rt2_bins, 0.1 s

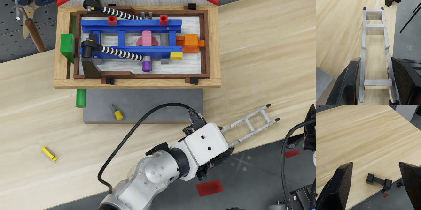R 221 -277 66, 79 -39 -48, -44 -90 -1, 57. L 224 -88 40, 23 -84 -50, -97 -26 -2, 35. Camera 116 59 791, 26 -6 -96, -24 -97 0

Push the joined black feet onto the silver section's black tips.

0 125 129 124 129 129 119 74 128 128 128 128 128 128 255
